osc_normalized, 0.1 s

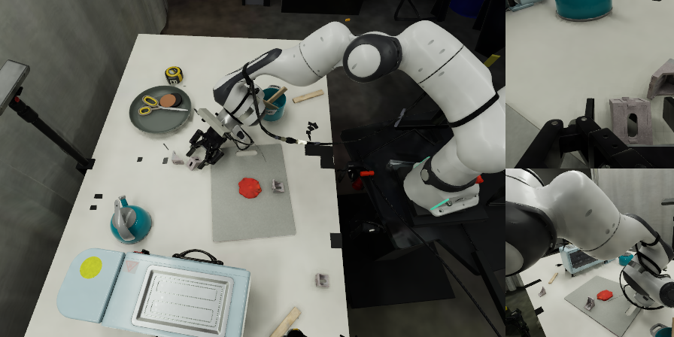R 756 -199 23, 71 53 -46, 59 -80 -1, 68. Camera 585 343 930, -4 -48 -88, -100 8 0

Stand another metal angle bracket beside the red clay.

[-0.002, -0.002, 0.000, 0.000, 0.000, 0.000, -0.53]
